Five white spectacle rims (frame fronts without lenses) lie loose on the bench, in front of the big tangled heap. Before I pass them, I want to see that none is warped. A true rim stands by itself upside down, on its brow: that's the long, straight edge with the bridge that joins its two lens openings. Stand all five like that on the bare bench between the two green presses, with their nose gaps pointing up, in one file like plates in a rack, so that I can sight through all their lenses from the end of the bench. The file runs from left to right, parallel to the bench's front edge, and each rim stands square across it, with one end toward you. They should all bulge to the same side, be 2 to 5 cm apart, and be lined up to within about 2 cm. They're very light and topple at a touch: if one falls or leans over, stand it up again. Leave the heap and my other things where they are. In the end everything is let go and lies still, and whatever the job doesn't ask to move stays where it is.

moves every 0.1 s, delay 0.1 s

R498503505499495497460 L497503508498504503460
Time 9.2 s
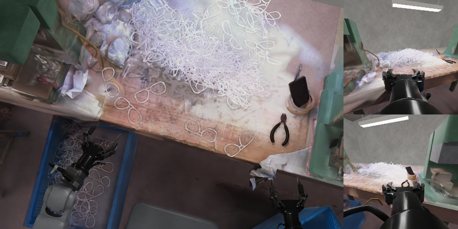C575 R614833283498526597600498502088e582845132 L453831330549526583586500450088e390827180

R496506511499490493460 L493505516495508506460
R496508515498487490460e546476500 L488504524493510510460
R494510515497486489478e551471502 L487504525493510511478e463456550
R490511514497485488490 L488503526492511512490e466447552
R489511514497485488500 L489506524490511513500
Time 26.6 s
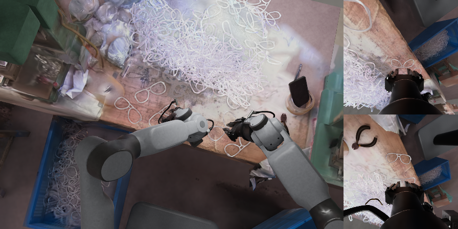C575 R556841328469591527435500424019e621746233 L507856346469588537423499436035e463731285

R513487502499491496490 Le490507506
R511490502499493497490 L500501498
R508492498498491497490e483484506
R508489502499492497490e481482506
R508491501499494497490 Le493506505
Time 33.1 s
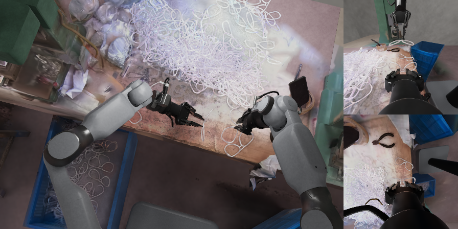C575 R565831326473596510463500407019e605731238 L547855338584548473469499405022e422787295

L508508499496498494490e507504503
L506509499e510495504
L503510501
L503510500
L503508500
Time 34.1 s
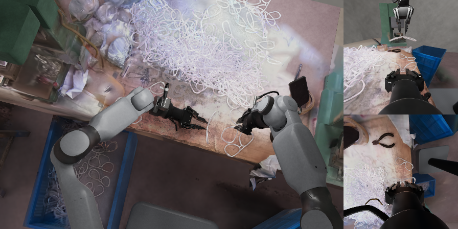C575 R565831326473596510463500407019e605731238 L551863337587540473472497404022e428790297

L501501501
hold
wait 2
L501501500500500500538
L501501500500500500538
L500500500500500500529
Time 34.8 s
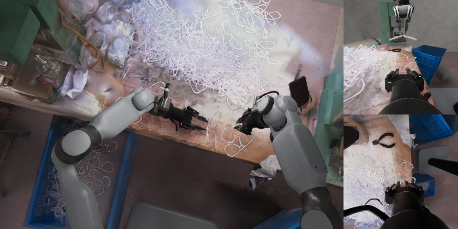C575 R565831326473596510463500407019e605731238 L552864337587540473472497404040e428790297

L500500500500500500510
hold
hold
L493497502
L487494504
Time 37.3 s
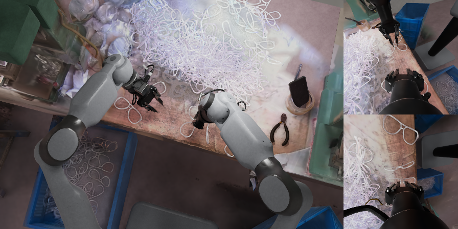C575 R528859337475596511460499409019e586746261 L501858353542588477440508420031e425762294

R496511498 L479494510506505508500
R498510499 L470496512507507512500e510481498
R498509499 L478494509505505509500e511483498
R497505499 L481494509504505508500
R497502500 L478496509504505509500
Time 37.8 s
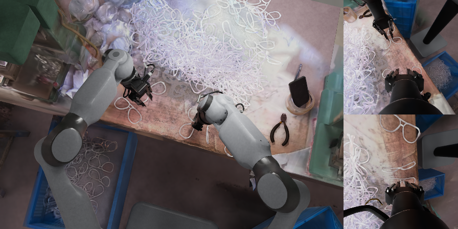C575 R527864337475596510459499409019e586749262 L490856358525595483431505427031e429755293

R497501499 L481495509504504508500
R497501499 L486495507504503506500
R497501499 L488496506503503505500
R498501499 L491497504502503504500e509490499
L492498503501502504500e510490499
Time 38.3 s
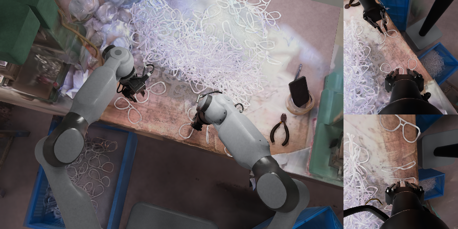C575 R527864337475596510459499409019e586749262 L482855361514598487427501432031e430752292

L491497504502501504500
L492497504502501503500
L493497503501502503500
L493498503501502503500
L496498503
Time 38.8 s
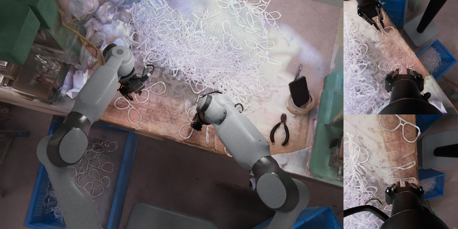C575 R527864337475596510459499409019e586749263 L478854362508599489425498434031e433749292

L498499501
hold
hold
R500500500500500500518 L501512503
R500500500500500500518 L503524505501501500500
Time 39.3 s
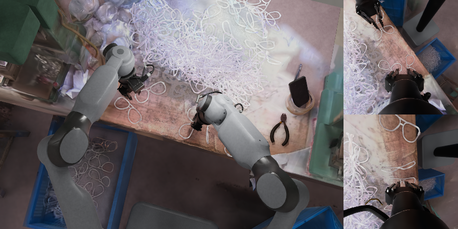C575 R527864337475596510459499409019e586749263 L477854363506599489425498434031e433749292

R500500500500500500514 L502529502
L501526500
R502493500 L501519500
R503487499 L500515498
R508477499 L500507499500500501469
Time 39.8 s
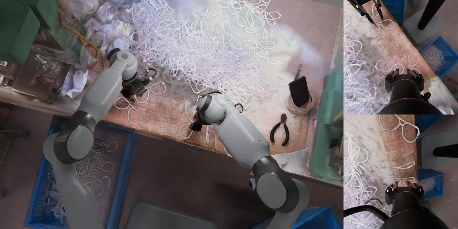C575 R526864336475596509460499409035e586749262 L479865364506599490424498435031e435754294

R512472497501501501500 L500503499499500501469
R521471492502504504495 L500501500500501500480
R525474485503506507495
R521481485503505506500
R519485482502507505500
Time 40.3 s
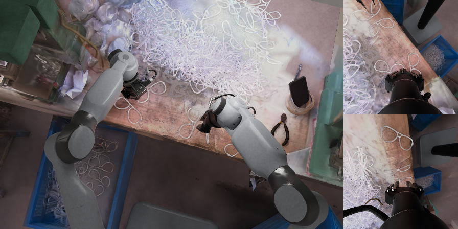C575 R532852333471595513456499410032e594742254 L479867364506599490423498436002e436755295

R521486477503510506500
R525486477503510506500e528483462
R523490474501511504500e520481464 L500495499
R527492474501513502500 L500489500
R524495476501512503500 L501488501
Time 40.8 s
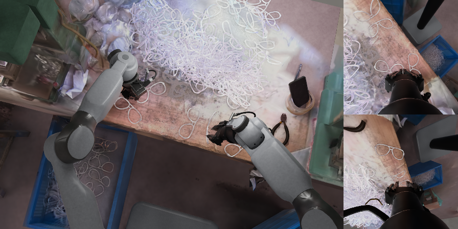C575 R543845323466591523441499419031e609735238 L478866364505599490423498436002e436754295

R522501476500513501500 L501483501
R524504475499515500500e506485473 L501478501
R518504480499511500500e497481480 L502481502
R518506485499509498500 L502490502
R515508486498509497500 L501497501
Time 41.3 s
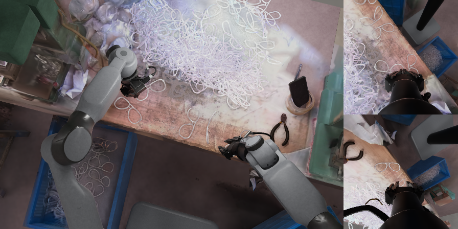C575 R554846313472591530424498435031e615730225 L478859364505599490423498436002e435751293

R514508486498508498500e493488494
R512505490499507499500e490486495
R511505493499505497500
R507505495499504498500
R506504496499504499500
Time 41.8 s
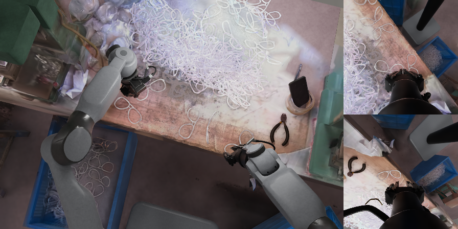C575 R559850309479593531417499445031e612726223 L479858364506599490423498436002e435751293

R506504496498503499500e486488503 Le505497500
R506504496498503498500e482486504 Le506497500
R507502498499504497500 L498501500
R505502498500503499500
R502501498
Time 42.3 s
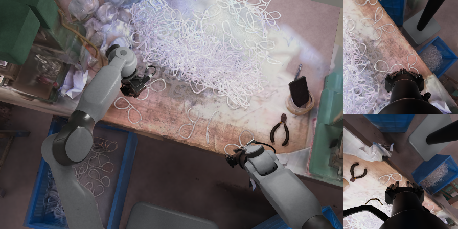C575 R562853307483594529413500450031e607723224 L479858364506599490423498436002e436750293

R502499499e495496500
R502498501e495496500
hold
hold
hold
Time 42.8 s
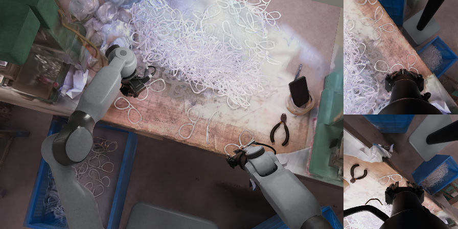C575 R562853307483594529413500450031e606722224 L478858364506599490423498436002e436750293

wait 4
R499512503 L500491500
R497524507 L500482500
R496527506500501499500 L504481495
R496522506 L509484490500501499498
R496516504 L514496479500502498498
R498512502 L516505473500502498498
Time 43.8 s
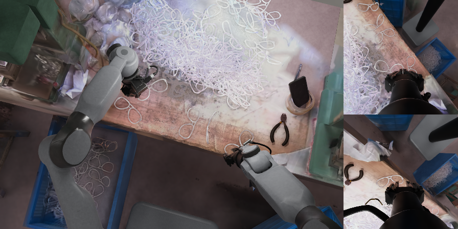C575 R561862310484594531413501451031e605726232 L481852361506599490423499437002e435746291

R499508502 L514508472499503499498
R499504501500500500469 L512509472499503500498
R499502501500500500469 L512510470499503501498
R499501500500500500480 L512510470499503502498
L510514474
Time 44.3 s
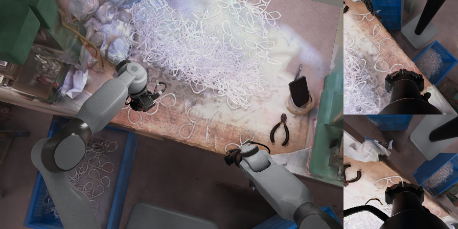C575 R561865311484594531412501452002e605728234 L489856347507599489420499440002e432742288

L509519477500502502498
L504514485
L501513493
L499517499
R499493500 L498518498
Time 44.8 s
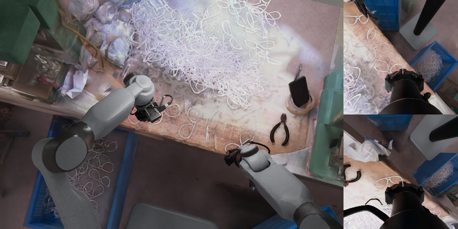C575 R561865311484594531412501452002e605728234 L493862340505599489418498442002e433741287

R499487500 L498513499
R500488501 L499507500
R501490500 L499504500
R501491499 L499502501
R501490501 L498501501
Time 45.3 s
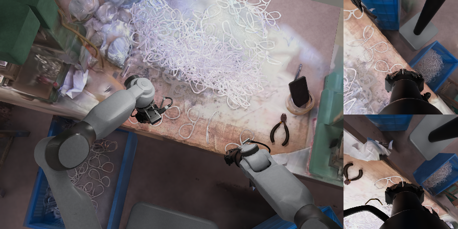C575 R560861310484594530413501451002e605726232 L493867339505599489418498442002e434743289

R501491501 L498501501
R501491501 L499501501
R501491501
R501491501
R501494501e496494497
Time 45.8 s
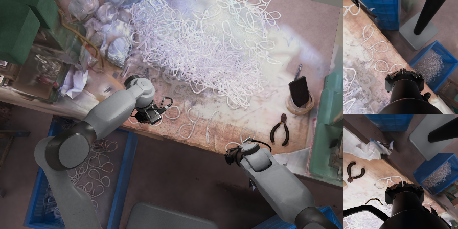C575 R560857310485594530413501451002e604724230 L492867339505599489418498442002e434743289

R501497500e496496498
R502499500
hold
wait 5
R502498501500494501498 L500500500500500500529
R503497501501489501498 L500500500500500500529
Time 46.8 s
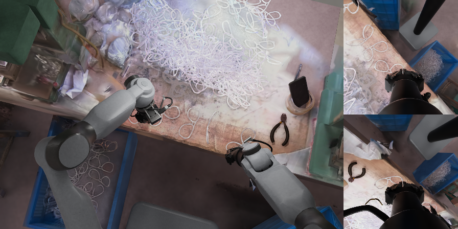C575 R560856311484594531412501452002e603722229 L492867339505599489418497442002e434743289

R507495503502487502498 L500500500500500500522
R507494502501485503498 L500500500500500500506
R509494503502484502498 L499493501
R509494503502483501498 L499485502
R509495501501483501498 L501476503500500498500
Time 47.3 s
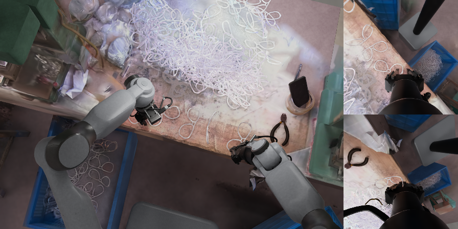C575 R562853310474593526429500429002e606724227 L492867339504599489418497442030e434743289

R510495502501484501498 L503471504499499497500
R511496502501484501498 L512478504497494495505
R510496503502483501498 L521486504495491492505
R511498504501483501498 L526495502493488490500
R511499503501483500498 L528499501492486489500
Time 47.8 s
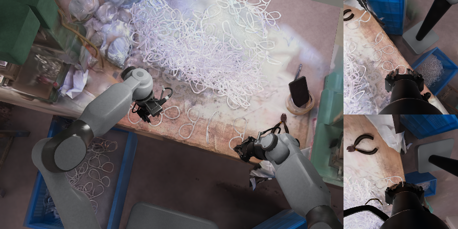C575 R566850308465592516460501408002e607726229 L498856340514598484424500435034e433742288

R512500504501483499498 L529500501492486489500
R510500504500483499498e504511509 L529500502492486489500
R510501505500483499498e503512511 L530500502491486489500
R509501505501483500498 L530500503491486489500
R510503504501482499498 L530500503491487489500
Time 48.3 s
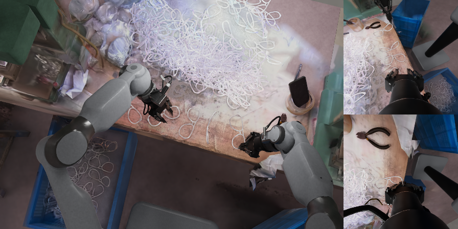C575 R571850308462592505489501401002e608730233 L512855341535591476441502419035e432749291

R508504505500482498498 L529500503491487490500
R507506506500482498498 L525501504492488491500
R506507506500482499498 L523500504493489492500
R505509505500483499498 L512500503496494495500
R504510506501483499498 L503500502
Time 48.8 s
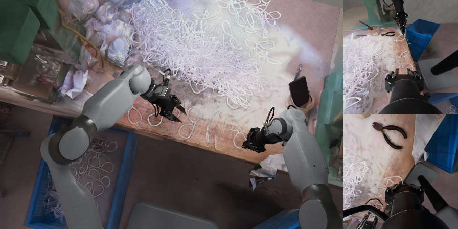C575 R577853309465593492525501403002e606736242 L527855343556579473460496408035e432757294

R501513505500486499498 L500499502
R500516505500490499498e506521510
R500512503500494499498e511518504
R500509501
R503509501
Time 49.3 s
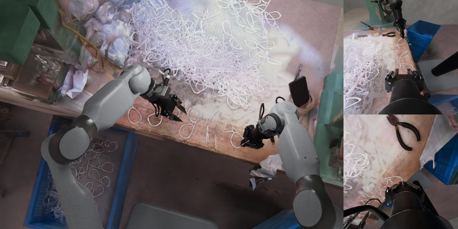C575 R577858311469594485544501410002e606744247 L527855344557578473461497408035e432758295

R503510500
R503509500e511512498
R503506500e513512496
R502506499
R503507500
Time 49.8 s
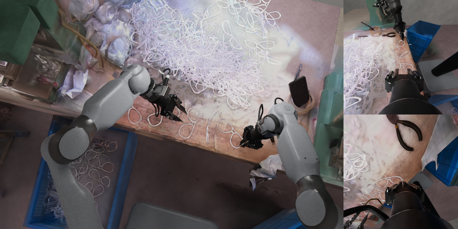C575 R577862311469594485544501410002e608747248 L527855344557578473461497408035e432758295

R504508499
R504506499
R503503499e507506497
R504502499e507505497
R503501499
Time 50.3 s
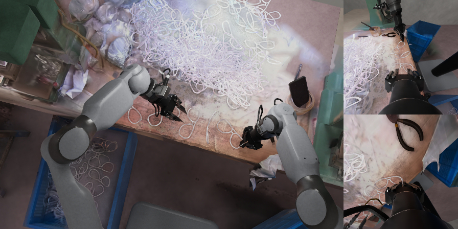C575 R577864311469594485544501410002e609749248 L527855344557578473461497408035e432758295

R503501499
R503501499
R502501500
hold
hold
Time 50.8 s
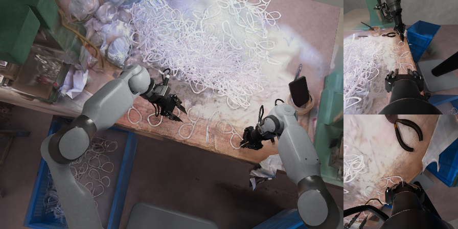C575 R578864311468594486544501410002e610750248 L527855344557578473461497408035e432758295

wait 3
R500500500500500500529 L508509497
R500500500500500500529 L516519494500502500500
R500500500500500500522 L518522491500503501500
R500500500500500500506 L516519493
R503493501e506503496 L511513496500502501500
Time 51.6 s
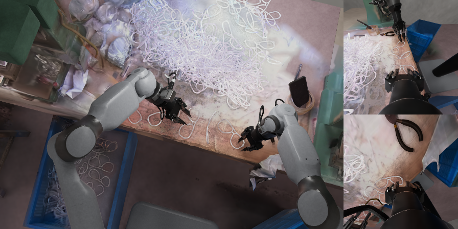C575 R578864311468594486544501410030e610750247 L532861342557578472460497409035e436761297

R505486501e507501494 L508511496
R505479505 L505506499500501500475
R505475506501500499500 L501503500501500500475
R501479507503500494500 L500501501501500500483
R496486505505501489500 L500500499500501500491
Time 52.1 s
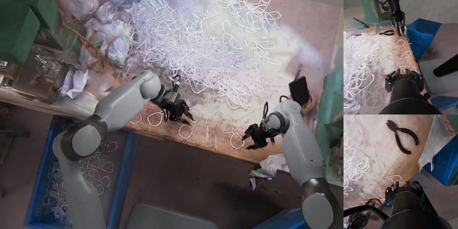C575 R581857312470595486543500410030e611748245 L535865341556578472458497409020e439763298

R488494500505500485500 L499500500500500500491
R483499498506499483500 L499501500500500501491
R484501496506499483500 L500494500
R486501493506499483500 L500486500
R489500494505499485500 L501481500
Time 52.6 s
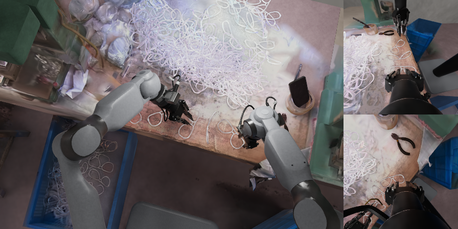C575 R577855313497600499540500408030e603736244 L535863341555578471458497409020e438762298

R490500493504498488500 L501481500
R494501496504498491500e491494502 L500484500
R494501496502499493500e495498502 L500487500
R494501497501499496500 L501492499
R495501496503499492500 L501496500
